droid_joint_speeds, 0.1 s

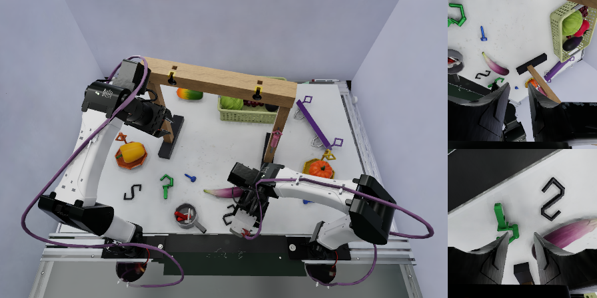R joints 61 84 55 -56 -17 -93, 112 -78 59, -21 20 -96, 45 89 8, 39. L joints -17 85 107 -85 2 -81, 282 178 302, 42 -17 -89, 80 -40 45, 30. Camera -172 21 944, 51 -1 -86, 0 -100 1

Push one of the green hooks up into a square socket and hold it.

[0.01, -0.01, -0.11, 0.08, -0.01, -0.05, 0.58, 0.00, 0.00, 0.00, 0.00, 0.00, 0.00, 0.69]
